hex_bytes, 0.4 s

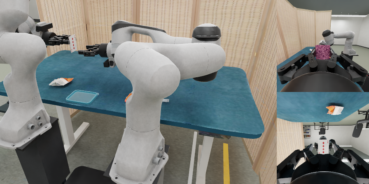R -299 379 1132, -95 6 29, -29 0 -96, 80. L -372 334 1153, 96 0 -29, -29 0 -96, 53. Camera 576, 0 50 87, 100 0 0

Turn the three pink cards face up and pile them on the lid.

7FF7F880480F7F67FB0FD80A7F77F57F5802805606
